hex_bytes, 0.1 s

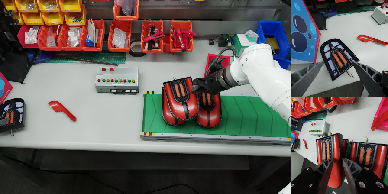R 162 794 550, -51 82 27, 86 48 17, 23. L -625 865 498, 18 82 55, 95 0 -32, 75. Camera 965, -3 83 56, 100 4 0

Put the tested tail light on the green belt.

7FA8877A58027F881ED997FC7FF8038008008000F6
